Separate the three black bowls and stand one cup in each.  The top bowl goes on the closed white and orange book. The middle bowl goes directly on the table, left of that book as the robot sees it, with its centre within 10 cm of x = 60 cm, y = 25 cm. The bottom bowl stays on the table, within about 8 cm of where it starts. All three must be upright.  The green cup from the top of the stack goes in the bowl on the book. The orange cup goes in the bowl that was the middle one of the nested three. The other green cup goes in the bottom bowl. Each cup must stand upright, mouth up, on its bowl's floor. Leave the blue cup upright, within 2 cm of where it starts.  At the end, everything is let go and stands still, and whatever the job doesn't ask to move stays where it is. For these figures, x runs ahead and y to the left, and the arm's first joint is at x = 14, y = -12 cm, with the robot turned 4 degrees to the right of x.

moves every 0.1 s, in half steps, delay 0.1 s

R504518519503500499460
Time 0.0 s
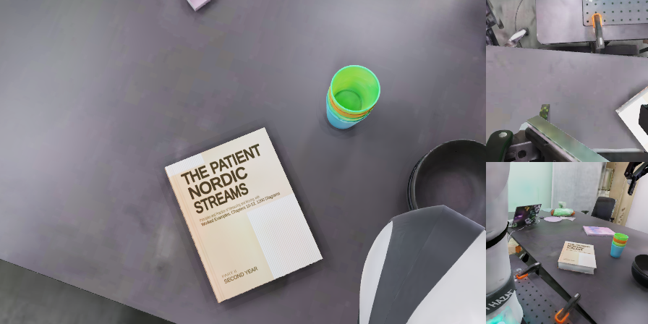C577 R559673244497596471404505527089e503583164

R506536540503498497460
R510556561506498496460
R511568575509498495460
R510570577509500495464
R509570578511500494474
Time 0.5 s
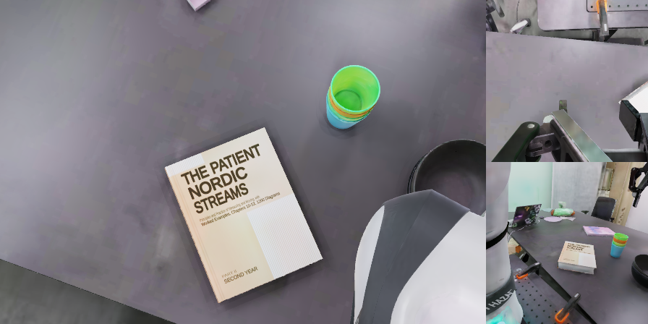C577 R561680251499596474403506525052e505583169

R508566580511500494483
R508566580514500493492
R507566582514500493500
R509566583517500492500
R509566583517502492500
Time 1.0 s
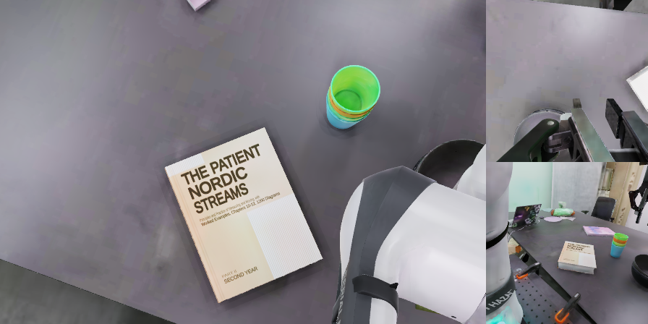C577 R564693265504598480403508522030e509584179

R509566583517502492500
R509566583517500492500
R509566583517500492500
R511566584517500492500
R513566584516500489500
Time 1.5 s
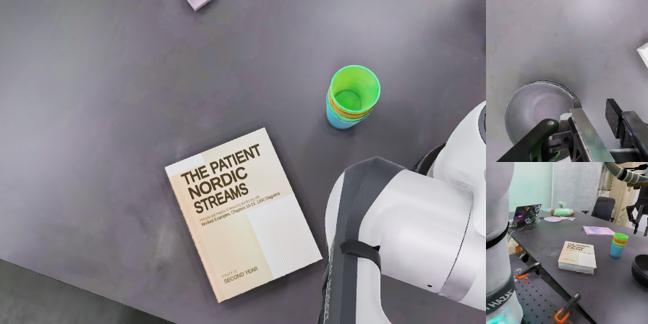C577 R565706278509599490403511521030e513586189

R515564585516500489500
R517566584513500490500
R518564582513500490500
R519560576510500491500
R517548565508500492500
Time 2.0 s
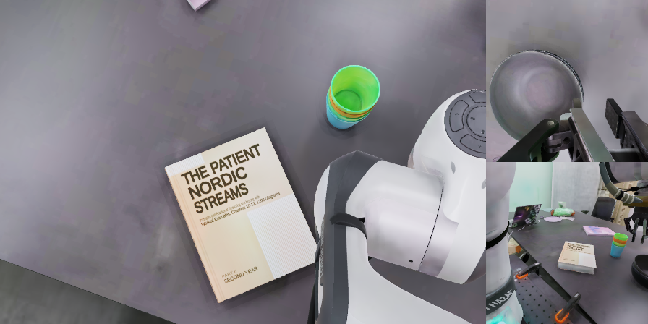C577 R567718291513599499403513520030e516591200

R515542555507500494500
R513534545507500494500
R512528538507502494500
R510524533505502493500
R509520530504502495500
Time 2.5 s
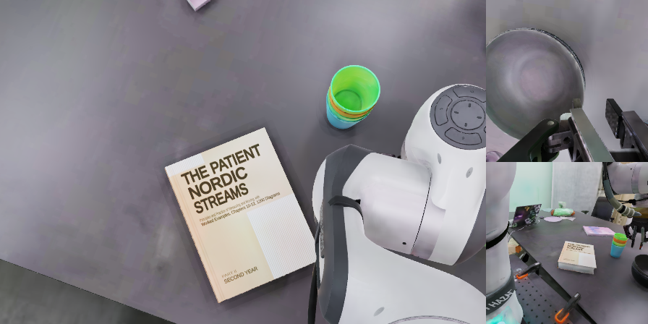C577 R568727297515599502403514520030e519595208

R508516527504502495500
R508514526504502495500
R508514526504502495500
R507514525504502495500
R508510521
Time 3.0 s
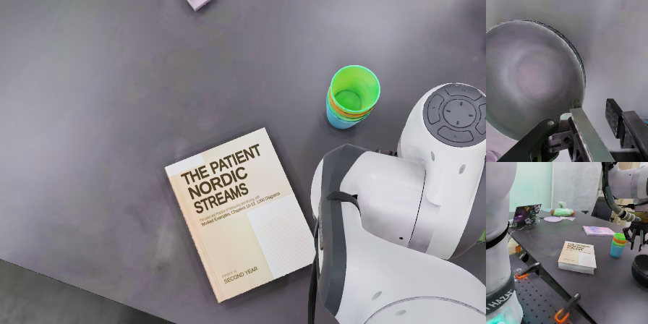C577 R569730300516599503403515520030e520597211

R507504518
R506500516
R507498514
R507496514
R507496514
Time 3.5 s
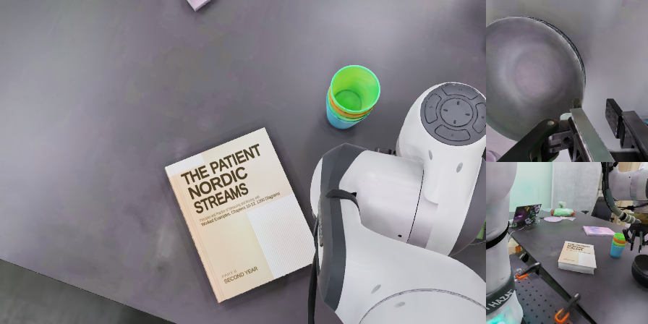C577 R569731301516599503403515520030e520598212

R506498511
R504500506
hold
hold
hold
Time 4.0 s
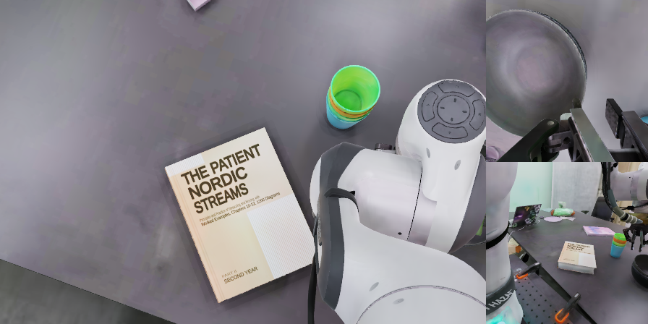C577 R569731302517598504404516521030e520598213

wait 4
R502514490
R505528485501500498500
R505536478
R502534477
R500532480503500499500
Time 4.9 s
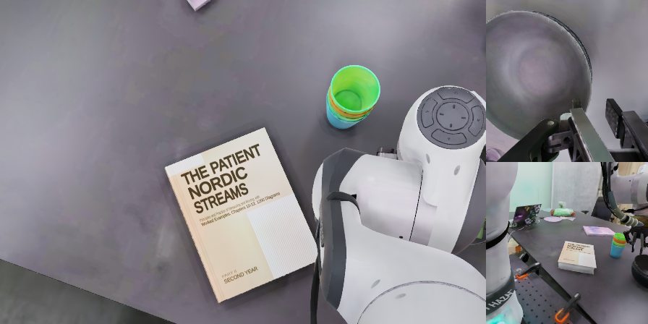C577 R571734301519598504404517521030e520599214

R499526487
R498522490
R498522490
R497520492
R499520493501500498500
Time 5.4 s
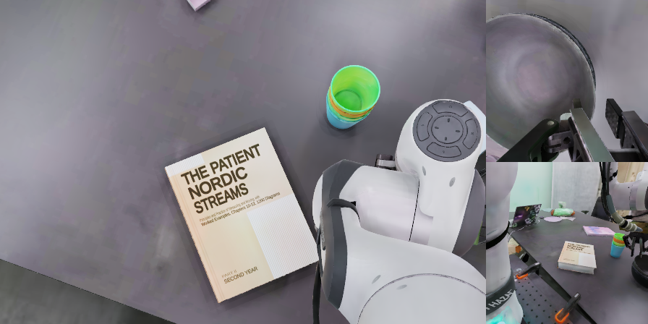C577 R572739300519598506404518521030e521601216

R499518493
R499514493
R497508492
R497504492
R497502492
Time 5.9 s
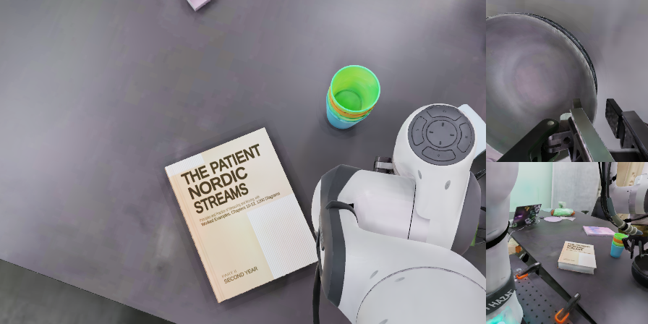C577 R572741300520598506404519521030e522602217

R497500492
R496500494
R496500494
R496500494
R496500494
R498498495
R499498497
R499496497
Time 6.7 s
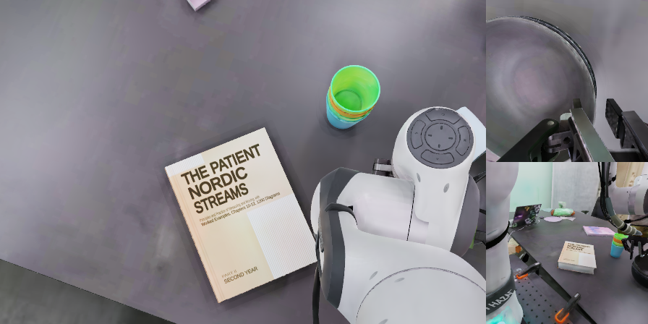C577 R572742300520598506404518521030e522602217

R498496499
R498496499
R498496499
R499496497
R499496497
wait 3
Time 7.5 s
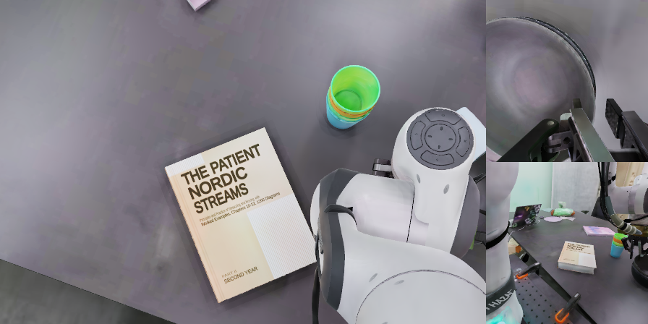C577 R571741299520598506404518521030e521602217

hold
hold
R502500501500500500469
R502500501500500500469
R502500501500500500473
R502500501500500500482
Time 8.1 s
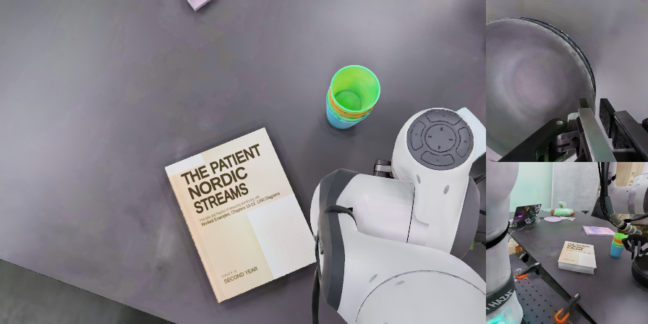C577 R571741299520598506404518521013e521602217

R500500500500500500491
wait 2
R499484502
R499468502
R497438501
R495412498
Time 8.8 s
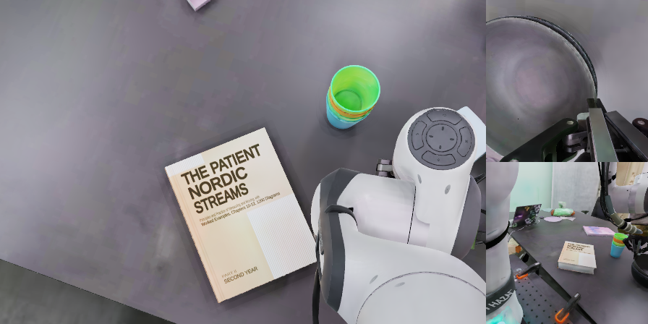C577 R572740300520598507404519521003e521601215

R459394493496500500497
R423388490494500499497
R396420489494500499497
R384454486494500499497
R387484483494500499497
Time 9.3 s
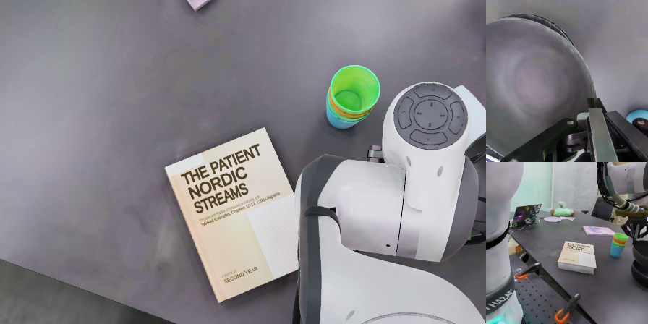C577 R563724301522597506404520521003e516594207

R419498481494500499497
R426502485492500499497
R425500487492502499497
R414498491493502497497
R427496492495502498497
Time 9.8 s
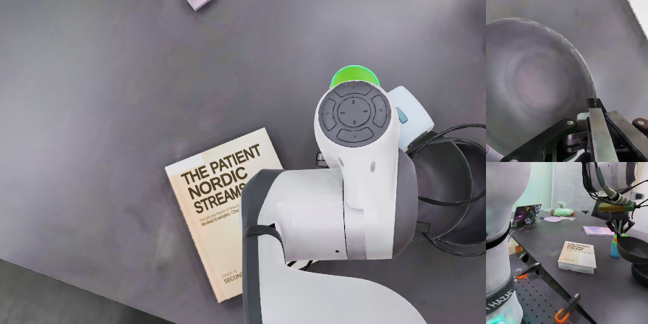C577 R546724300522597504404521520003e510592204

R423496492495500498497
R422496489493502497497
R413496490493502497497
R428494490493502497497
R425494491493500497497
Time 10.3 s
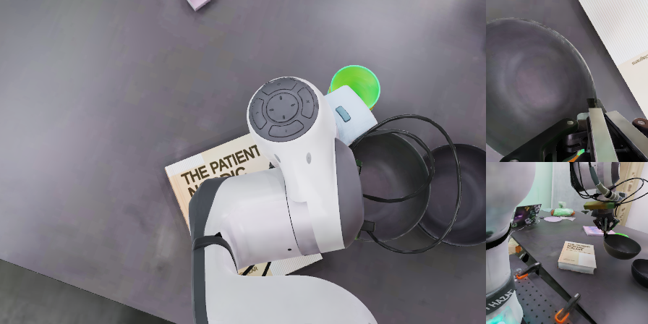C577 R530725299523597502405523520003e507591204

R423496490493500497497
R416496491493502495497
R429496493493502495497
R426496494493502495497
R423496496493502497497
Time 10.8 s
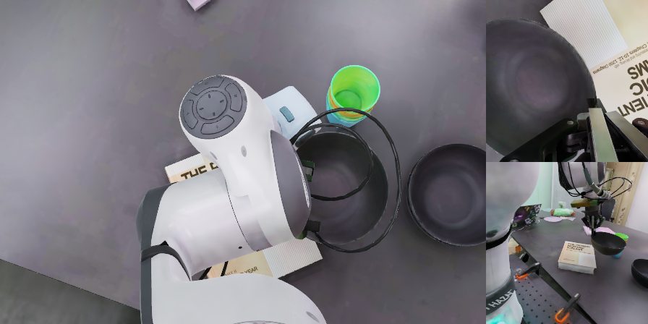C577 R515726298525597500405524519003e503591204

R416498498493500497497
R431496502495500498497
R426500504495502496497
R424504508493502495497
R422506509493502495497
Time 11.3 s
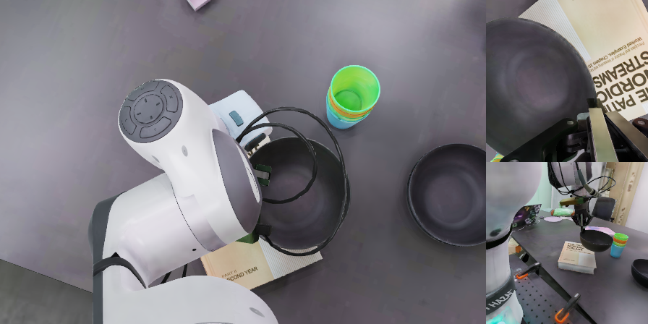C577 R500726297526597499405526519003e499591204

R427510511493502497497
R438516512493502497497
R453520512493502497497
R462522512495502498497
R468520512495502498497
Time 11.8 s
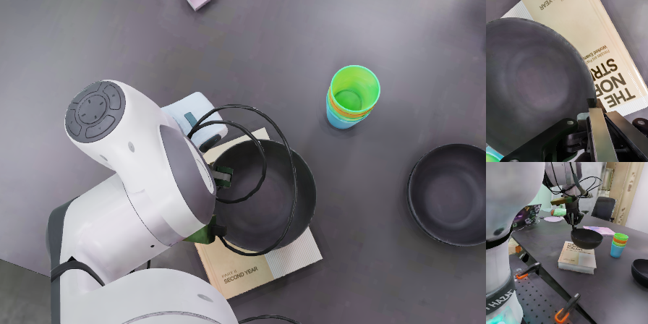C577 R488728296527596497405527518003e496592206

R473518512495502498497
R475514513
R477512512
R477512512
R478512510
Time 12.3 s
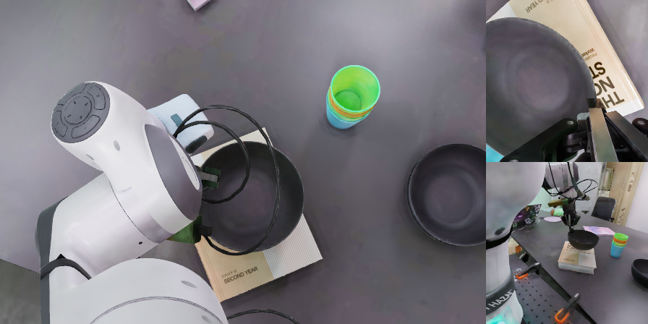C577 R484730296527596497406527519003e495594209

R482510512
R486506511
R491504511
R493502510
R495502511
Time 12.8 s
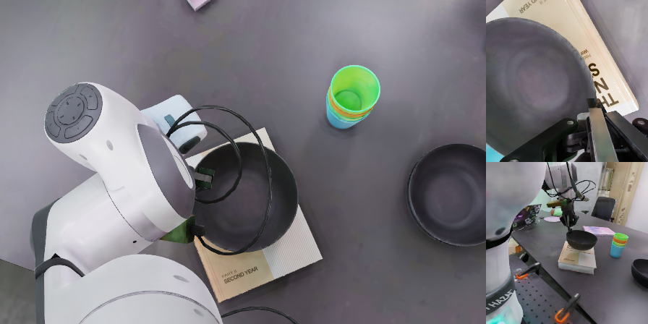C577 R482731296527596497406527519003e494595210

R495502511
R494502508
R495504507
R498504504
hold
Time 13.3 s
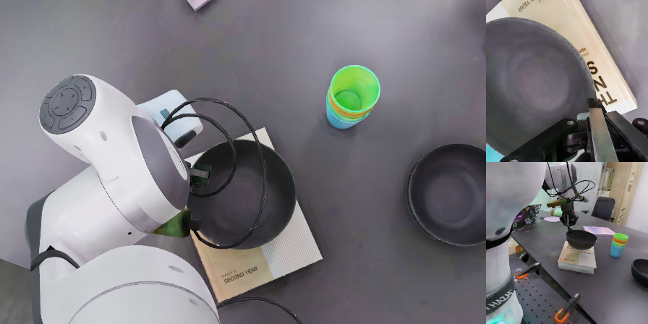C577 R481732297528596495406528519003e493596211

hold
R503498499
R503496499
R503496499
R503496497
R503498497
R503498497
R502498496
R501498498
R499498497
R499498497
R499510497
R499522497
R499530497
R499534497
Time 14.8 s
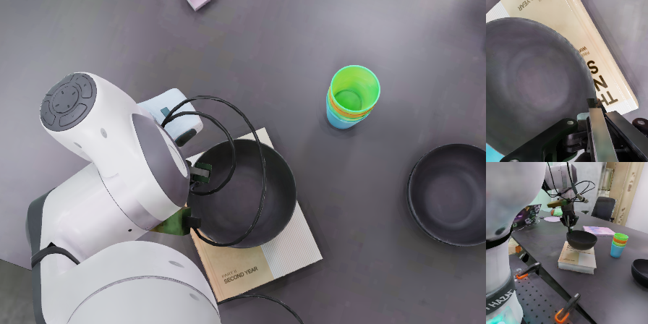C577 R482732298528596494406529518003e493596212

R497536501
R497536503
R495536507
R494536508
R494538508
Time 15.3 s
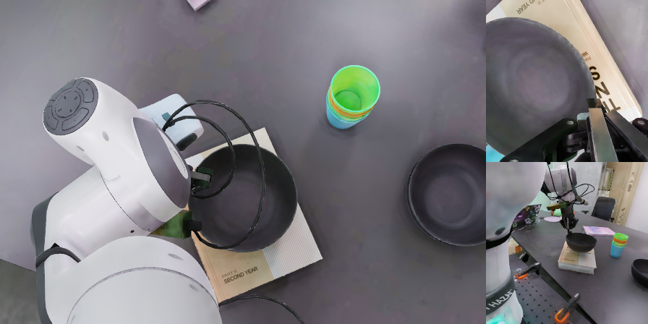C577 R482736296529595493406530518003e493597214

R496532509
R496526509
R498520510
R498516510
R499514508
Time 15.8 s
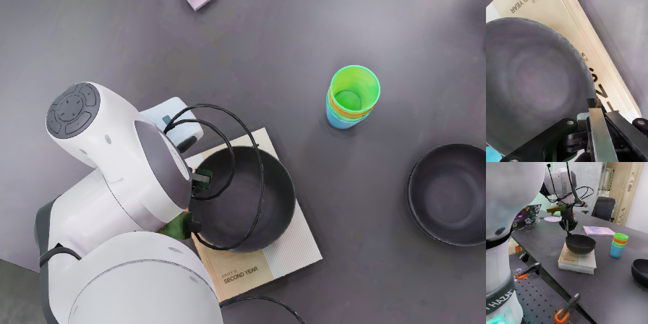C577 R482739297529596494406529518003e493598216

R500510504
R499506502
hold
R500502500500500500528
R500502500500500500528
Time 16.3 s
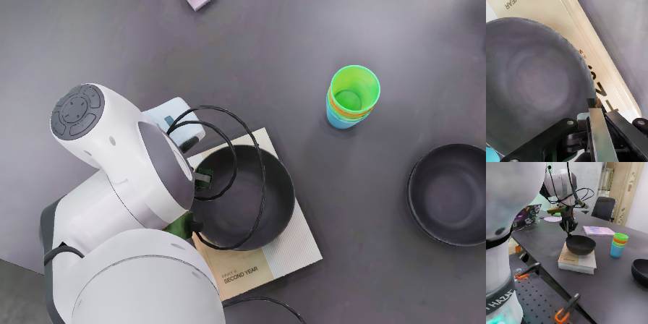C577 R482740297528596495406528519003e493599216

R500500500500500500526
R498500499500500500517
R496500498500498500508
hold
hold
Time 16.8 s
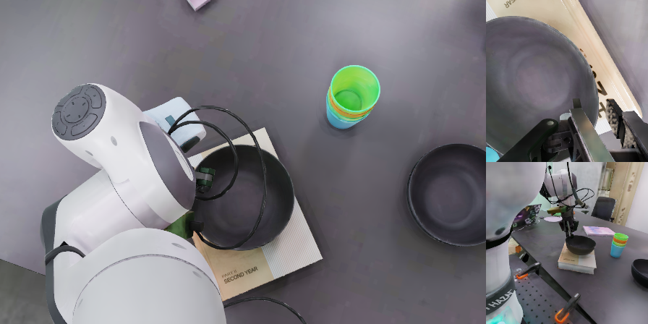C577 R482740298528596495406528519031e493599216

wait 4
R498486499
R493472501
R491444505
R488418508
R519406526497502501500
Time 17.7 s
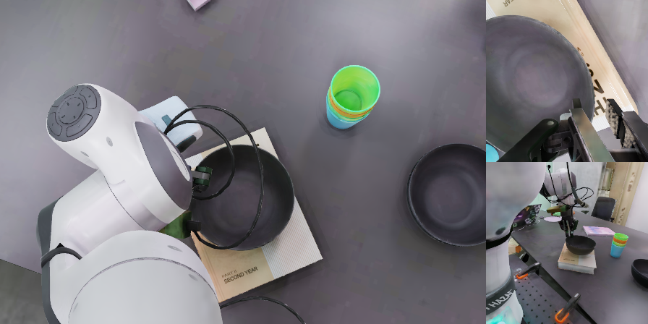C577 R481738299528596496406528519031e493598216

R548404541496502505500
R570424549495500507500
R585446551494500508500
R583464545492500508500
R577474543491500509500
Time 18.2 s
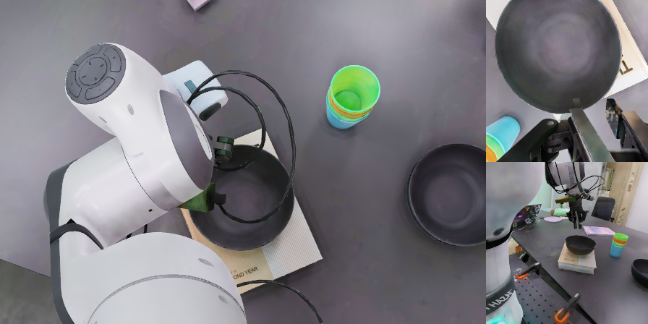C577 R489726306527596499406526520031e496595212

R572476545493498510500
R569480548493498510500
R570482550493498510500
R571482553493498510500
R568484554493498510500
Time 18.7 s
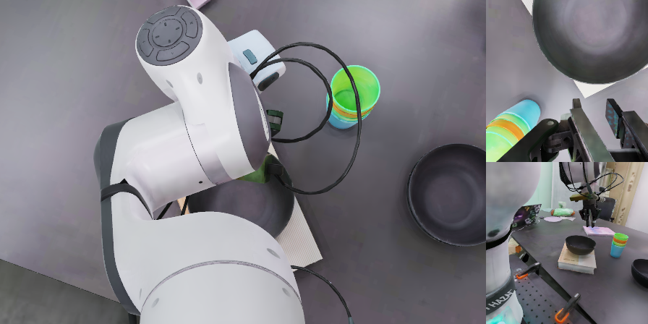C577 R506721316523597499405523520031e501597214

R570482555493500510500
R570484555493500512500
R570484555493498512500
R571486558493498512500
R567488556493498510500
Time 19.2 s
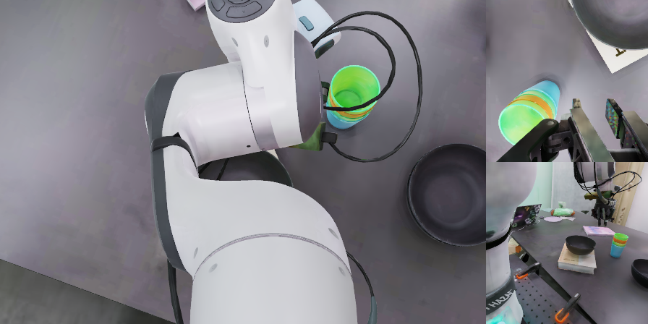C577 R521718325520598500404519520031e505600218

R558492552493498510500
R544494544493498510500
R535502535493498510500
R526506529494498508500
R520508524494498508500
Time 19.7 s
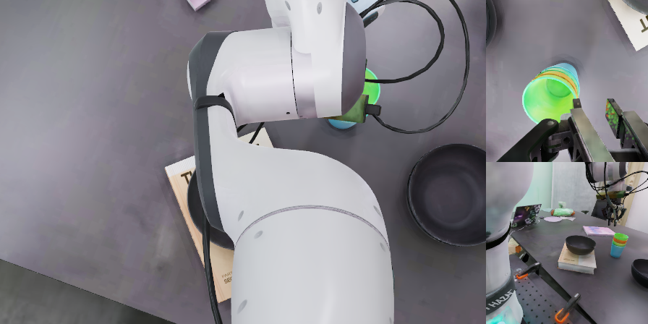C577 R532717332518598500404518520031e509605223

R515508520494498508500
R514506517494498508500
R513504515494498508500
R514502513494498508500
R512502512494498508500
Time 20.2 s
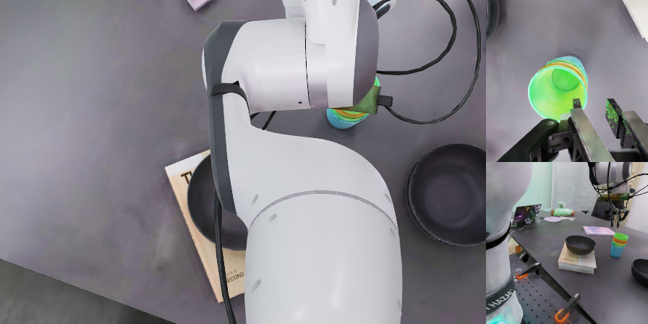C577 R536719336518598500404517520031e511608226

R510500511494498508500
R505500509494498508500
R500498504494498508500
R497496503494498508500
R497496501494500508500
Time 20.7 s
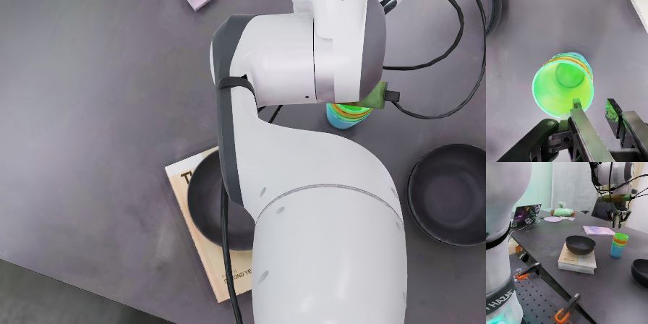C577 R538719337517598500403517520031e512609228

R496496500494500508500
R497496501497500507500
hold
hold
hold
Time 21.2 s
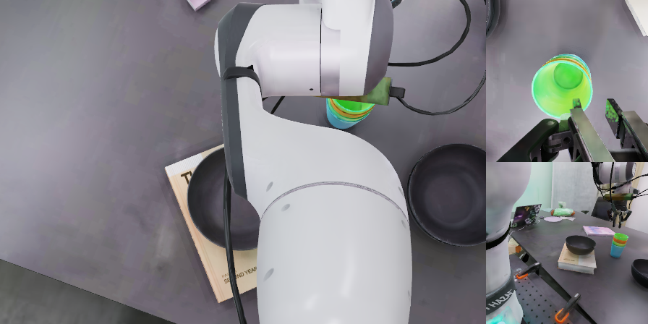C577 R538719337514599498403514520031e512610228

hold
hold
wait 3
R501518498
R501532498
R501544498
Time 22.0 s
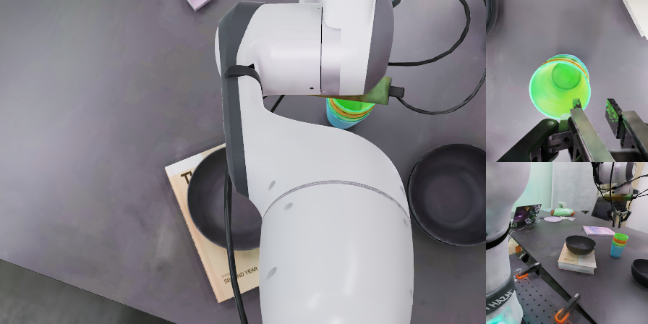C577 R537720337513599497403514519031e513611229

R500542500
R503538503
R504530506
R506526507
R506524507
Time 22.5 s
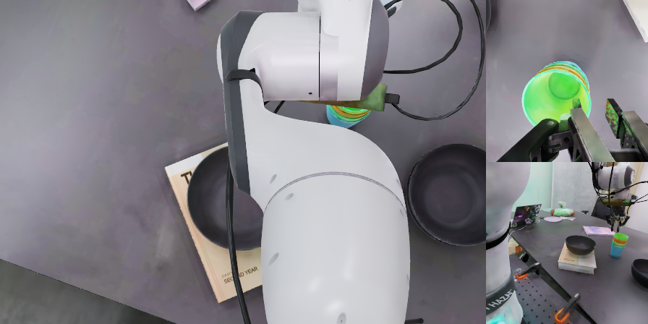C577 R537726336513599495403513519031e513613231

R506524507505500498500
R506524507505500498500
R506520507505500498500
R506514507505500498500
R503510508506500496500
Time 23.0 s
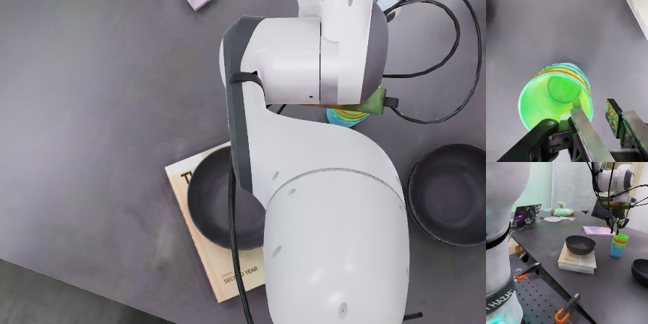C577 R537729336512599495403513519031e514615232

R503506508506500496500
R503504508506500496500
R503504508506500496500
R503504508506500496500
R503504503
R503504499
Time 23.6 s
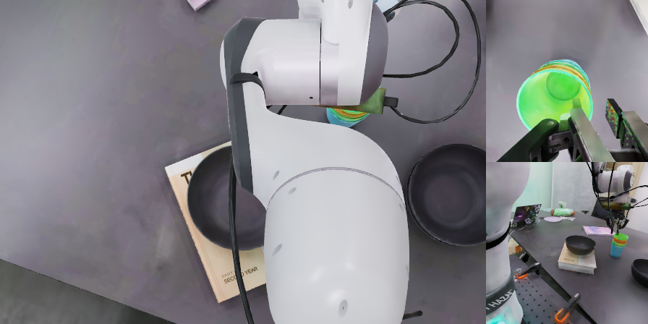C577 R537730337512599497403513519031e514615232

R504502495
R504500495
R502498496
R499496497
R499496497
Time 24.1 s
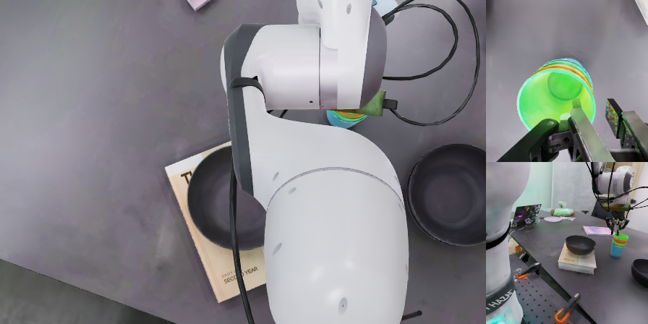C577 R538731337514599497403514519031e514615232

R499496497
R499496497
R502496496
R502496496
R499496497
R499496497499500502469
R498498499499500502469
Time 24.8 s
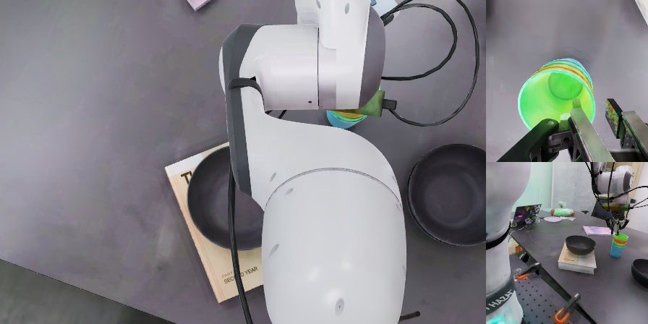C577 R538730337514599497403514520029e513615232

R498500499499500502473
R498500499499500502482
R498500499499500502491
hold
hold
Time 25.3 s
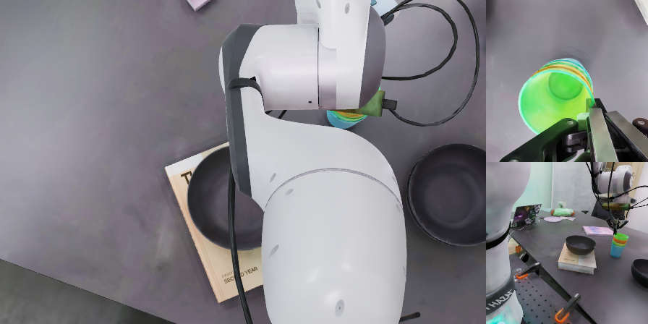C577 R538730337514599498403514520003e513614231

R498486499
R498472499
R499444497
R497422497
R492392492
R488372488
R465392471
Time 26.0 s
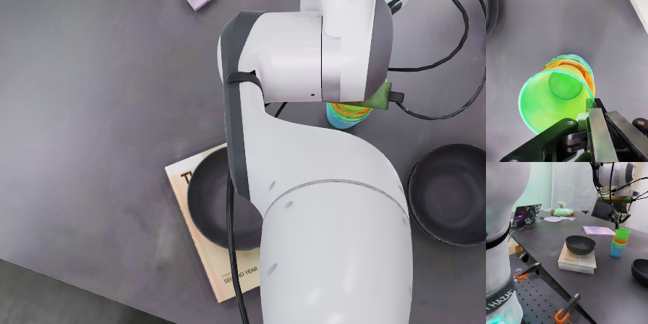C577 R538719337515599498403515520003e512610228

R445418456
R435452445
R427482433
R426500426
R426506426
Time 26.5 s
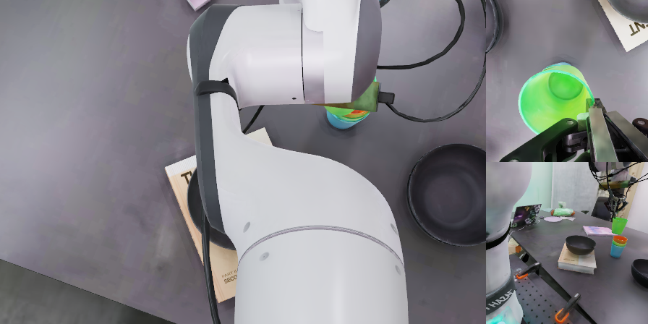C577 R529706330514599497403514519003e509601219

R425508427
R425508432
R427506433
R427504433
R429504434
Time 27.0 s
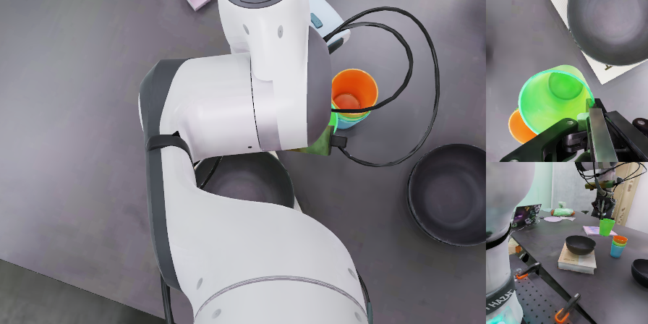C577 R516708317513599495403514519003e505595210

R430504436
R429506438
R434508442
R439508449
R452506461
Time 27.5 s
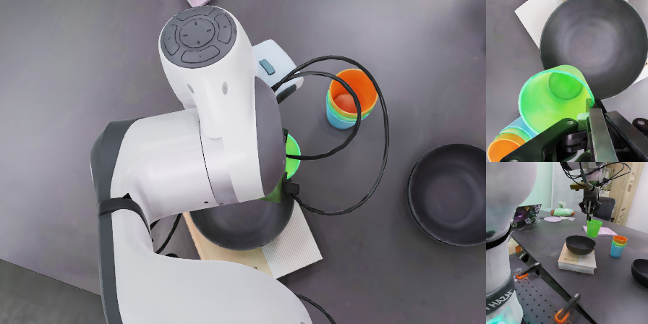C577 R502711304513599495403514519003e502590202

R462508472
R471510481
R476512489
R479512493
R481508498
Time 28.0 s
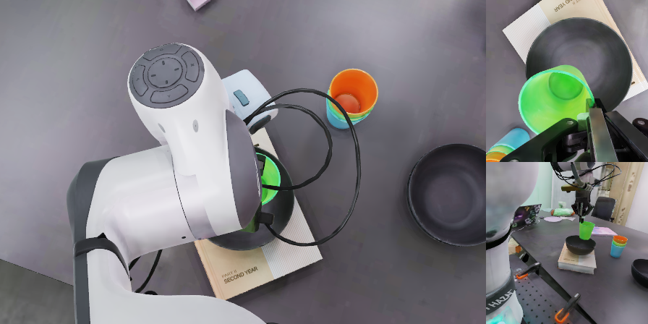C577 R496714297513599495403514519003e501588198

R482506501
R484504502
R483504503
R485504504
R488500508
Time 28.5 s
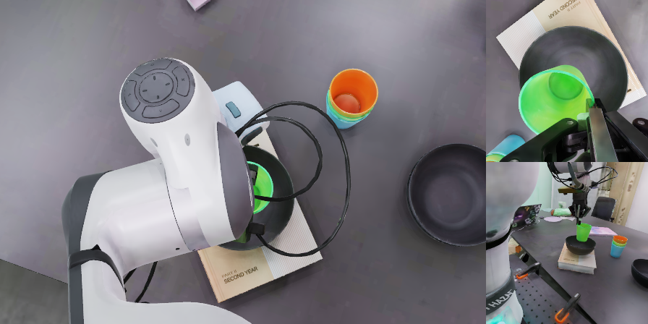C577 R494716294513599495403514519003e500588197

R491498509
R494494513
R494494513
R495494515
R495494515
